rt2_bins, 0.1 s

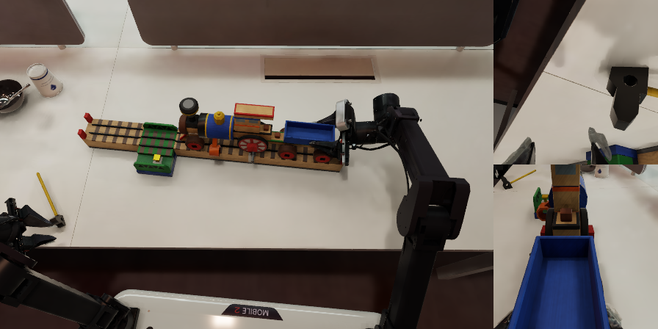R 474 -132 136, 4 97 -25, 100 -4 0, 52. L 181 505 78, 22 -42 -88, 85 53 -4, 37. Camera 15 5 878, 43 4 -90, 8 -100 0

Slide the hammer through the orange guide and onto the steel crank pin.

0 128 128 128 128 128 128 225 128 133 127 129 120 127 143
